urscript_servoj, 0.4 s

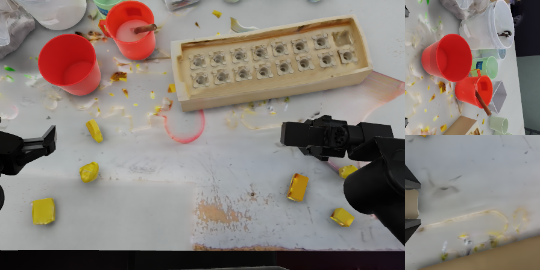R joints 1 -49 26 -123 33 41 64, 367 -247 49, 26 20 -94, 97 -8 25, 38. L joints 25 19 30 -152 15 69 -29, 363 334 207, 80 -19 -57, -25 -97 -4, 107. Camera 155 -5 857, 26 1 -97, 0 -100 -1
servoj([0.0106, -0.8610, 0.4498, -2.1475, 0.5727, 0.7185, 1.1222]) # right
rq_move(164) # right
servoj([0.4324, 0.3301, 0.5320, -2.6499, 0.2541, 1.2026, -0.5011]) # left
rq_move(0) # left

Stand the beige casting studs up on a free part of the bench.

servoj([-0.1889, -0.8530, 0.7717, -2.1533, 0.9277, 0.7966, 1.3252]) # right
rq_move(179) # right
